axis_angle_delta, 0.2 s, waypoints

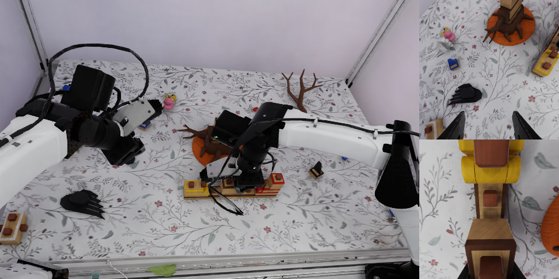R 249 -12 46, -1 -1 -100, 100 2 -1, 31. L 293 256 170, 46 -43 -78, -81 -56 -17, 53. Camera -122 206 699, 62 -18 -77, -10 -98 15

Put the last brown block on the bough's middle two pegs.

right position: 0.0 -0.1 -0.2; rotation: 0.83 -0.49 -0.28 0.4; gripper: 1.9
left position: -0.1 0.0 -0.1; rotation: -0.35 0.60 -0.72 0.5; gripper: 5.3
